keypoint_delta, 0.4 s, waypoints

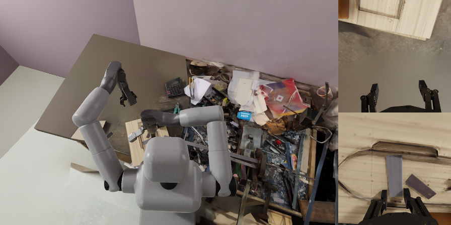R -96 1120 424, 0 100 1, -43 -1 90, 30. L -249 1033 637, 7 99 -12, -84 0 -54, 71. Camera 1155, 0 88 48, 100 0 0

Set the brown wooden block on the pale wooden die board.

R504479501499500497496499505 L500500500496500498504500502
